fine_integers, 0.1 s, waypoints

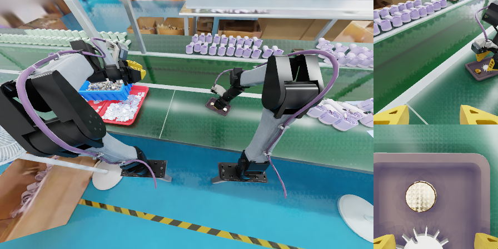R 405 -161 28, 25 34 -91, 84 -54 3, 53. L 361 229 288, 56 -79 -25, -82 -57 -1, 33. Camera -77 4 573, 50 5 -86, 4 -100 -3
40540,-16097,2783,-25360,-14055,-5866,5332,36056,22943,28803,18777,-9919,14635,3345

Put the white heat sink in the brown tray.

38973,-17249,7847,-25414,-13938,-5635,5244,36113,22963,28785,18793,-9925,14643,3359
